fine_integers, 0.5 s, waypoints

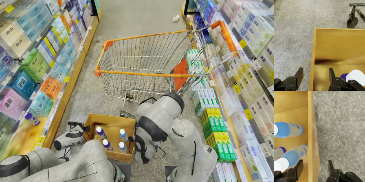R 244 73 252, 10 13 -99, -24 -96 -15, 55. L 378 512 253, 69 -13 -71, -12 -99 7, 55. Camera -135 3 1427, 61 6 -79, 4 -100 -4
24448,7273,25168,-29746,3797,-1258,5467,37822,51196,25345,28055,-1375,11431,5482

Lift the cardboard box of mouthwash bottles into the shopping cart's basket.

24817,7894,23868,-29795,3521,-1342,1497,38099,51366,24541,28117,-1391,11327,1536
